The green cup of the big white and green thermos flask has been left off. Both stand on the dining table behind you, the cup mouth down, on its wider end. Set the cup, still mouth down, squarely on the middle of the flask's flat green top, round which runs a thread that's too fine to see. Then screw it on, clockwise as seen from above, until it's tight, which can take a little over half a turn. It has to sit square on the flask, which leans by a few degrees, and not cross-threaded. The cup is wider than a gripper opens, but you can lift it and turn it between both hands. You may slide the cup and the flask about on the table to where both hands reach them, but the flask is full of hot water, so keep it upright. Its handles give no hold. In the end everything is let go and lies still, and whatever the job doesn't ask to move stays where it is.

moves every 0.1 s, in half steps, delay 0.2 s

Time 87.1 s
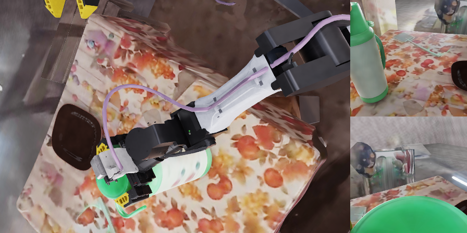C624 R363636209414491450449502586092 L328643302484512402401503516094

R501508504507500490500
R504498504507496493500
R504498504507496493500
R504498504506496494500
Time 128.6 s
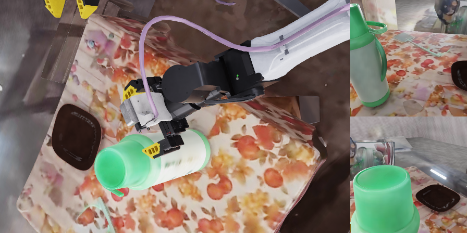C624 R387632239409496459459494591094 L328643302484512402401503516094

R538498467486474494500
R535502467486474494500
R533504465486474494500
R535504467486474494500
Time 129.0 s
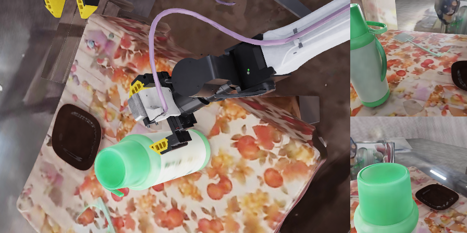C624 R391632241409495459459494591094 L328643302484512402401503516094

R532500464486474494500
R528496463486474494500
R522496460486474494500
R519500457486474494500
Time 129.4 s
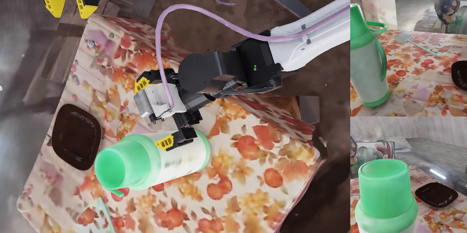C624 R393633243409495459460494591094 L328643302484512402401503516094

R518502458487474493500
R518502458487474493500
R517502459487476493500
R514502468489480494500
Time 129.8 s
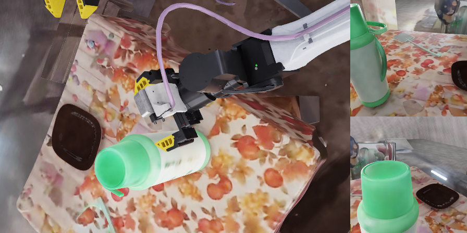C624 R394632242410495458458495591094 L328643302484512402401503516094

R509502475492486494500
R508502482494490497500
R505502487497494497500
R500502494
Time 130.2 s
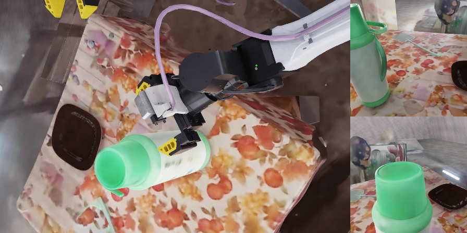C624 R395632239413495452452500587094 L328643302484512402401503516094

R499504499
R497502500
R496502501
R496502501
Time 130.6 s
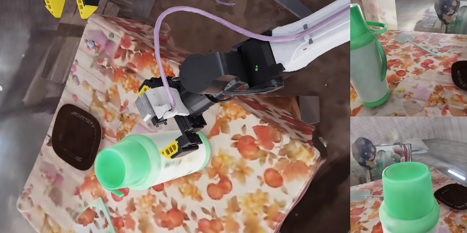C624 R396632238414495449449502586094 L328643302484512402401503516094

R496502501
R496502501
hold
hold
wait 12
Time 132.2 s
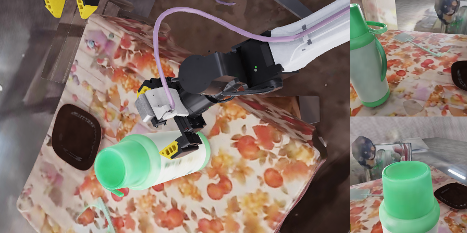C624 R395632238414495449449501586094 L328643302484512402401503516094

done
